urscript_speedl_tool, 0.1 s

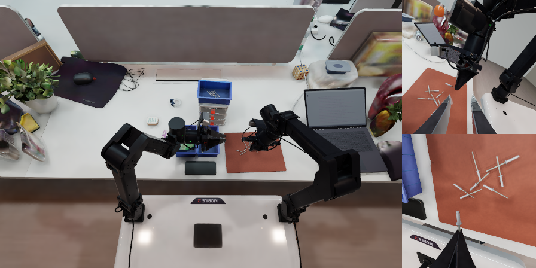R 220 844 399, -32 95 0, 95 32 4, 1. L 88 765 411, 100 1 -2, -1 -46 -89, 22. Camera 937, 0 87 49, 100 0 0

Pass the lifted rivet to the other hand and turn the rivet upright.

speedl(in_tool([-0.027, -0.090, -0.128, 1.10, 0.05, 0.19]), a=5) # right
rq_move(255) # right
speedl(in_tool([0.005, 0.007, 0.152, 0.04, 0.00, -2.08]), a=5) # left
rq_move(191) # left
